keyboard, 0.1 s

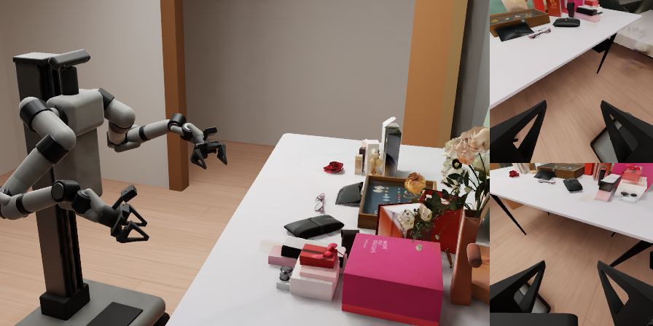R -296 761 1510, 85 50 19, 22 1 -98, 89. L -114 759 2068, 47 49 -74, -84 -1 -54, 89. Base. Camera 818, 0 34 94, 100 0 0

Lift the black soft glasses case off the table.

R> r8 x1 L> a1 r5 s1 x1
